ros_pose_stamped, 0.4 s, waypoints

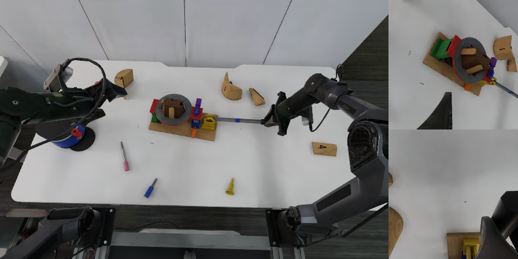R 337 -286 130, 5 29 -95, -98 18 0, 20. L 289 223 316, 56 -40 -72, 26 -75 61, 95. Camera -12 3 765, 44 -2 -90, 0 -100 2
right_pose: {position: {x: 0.3367, y: -0.2857, z: 0.1299}, orientation: {x: -0.631, y: 0.761, z: 0.097, w: 0.115}}
right_gripper: {position: 0.0200}
left_pose: {position: {x: 0.2891, y: 0.2225, z: 0.3160}, orientation: {x: 0.902, y: 0.219, z: 0.242, w: 0.282}}
left_gripper: {position: 0.0948}

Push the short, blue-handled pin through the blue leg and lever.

right_pose: {position: {x: 0.3434, y: -0.2473, z: 0.1206}, orientation: {x: -0.631, y: 0.761, z: 0.096, w: 0.116}}
right_gripper: {position: 0.0000}
left_pose: {position: {x: 0.2891, y: 0.2225, z: 0.3160}, orientation: {x: 0.903, y: 0.219, z: 0.242, w: 0.281}}
left_gripper: {position: 0.0952}
